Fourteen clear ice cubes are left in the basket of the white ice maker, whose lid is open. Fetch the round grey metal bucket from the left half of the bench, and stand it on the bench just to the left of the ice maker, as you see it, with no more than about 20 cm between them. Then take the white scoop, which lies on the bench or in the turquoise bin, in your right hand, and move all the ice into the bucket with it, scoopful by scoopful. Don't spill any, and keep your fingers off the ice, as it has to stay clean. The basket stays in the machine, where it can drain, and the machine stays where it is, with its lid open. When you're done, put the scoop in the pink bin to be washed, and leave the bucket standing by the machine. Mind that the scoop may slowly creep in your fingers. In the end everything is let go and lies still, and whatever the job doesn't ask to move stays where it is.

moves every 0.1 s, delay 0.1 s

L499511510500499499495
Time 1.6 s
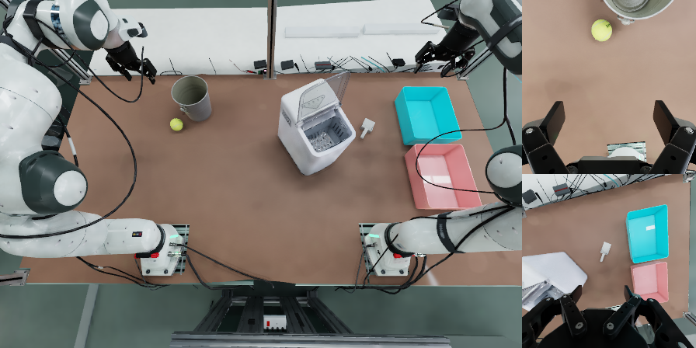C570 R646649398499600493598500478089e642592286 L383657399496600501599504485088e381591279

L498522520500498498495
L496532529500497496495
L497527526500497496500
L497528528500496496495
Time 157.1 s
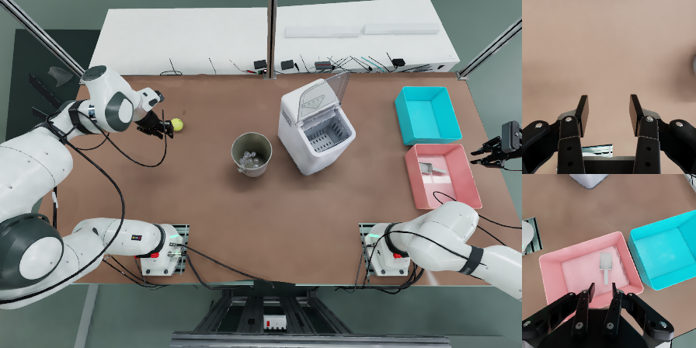C570 R727711344473596510535500594040e701627226 L395695362513599499599487500045e379589248

hold
hold
hold
hold
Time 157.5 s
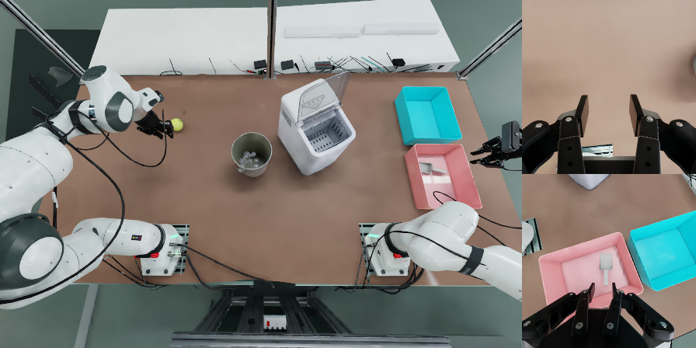C570 R727711344472595510535500594040e701627226 L395695362513599499599487500045e379589248

done
